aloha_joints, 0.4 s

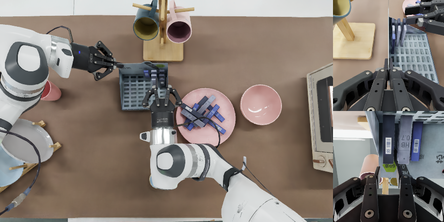R joints 27 27 17 -114 -128 119 -37, 628 13 119, 99 2 -13, -2 100 -2, 32. L joints -1 29 -12 -91 -52 117 108, 683 157 131, 1 -77 -63, -100 -1 0, 3. Camera 439 -1 854, 12 0 -99, -1 -100 0
[-0.021, 0.514, -0.211, -1.590, -0.907, 2.035, 1.884, 0.04, 0.473, 0.471, 0.305, -1.993, -2.236, 2.085, -0.639, 0.36]

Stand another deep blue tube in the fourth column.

[-0.022, 0.521, -0.207, -1.583, -0.892, 2.025, 1.877, 0.00, 0.462, 0.338, 0.326, -2.063, -2.084, 2.200, -0.703, 0.35]
